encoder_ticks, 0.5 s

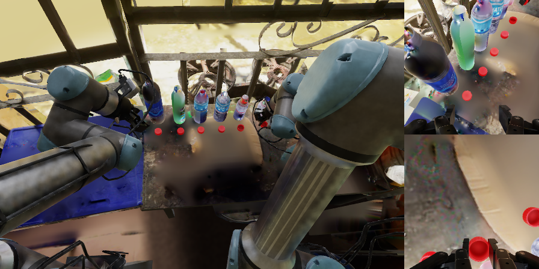R joints 70 -58 120 -158 -87 1, 552 -321 37, 12 1 -99, 36 93 5, 29. L joints 69 -83 133 -161 -102 -147, 487 164 195, 25 -33 -91, -84 -55 -3, 63. Camera 78 8 867, 46 -6 -89, -4 -100 5
2845,1385,3418,246,1054,2063,29,2828,1099,3557,220,883,379,63

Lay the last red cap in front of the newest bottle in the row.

2846,1393,3416,238,1055,2064,0,2843,1096,3569,215,878,394,63
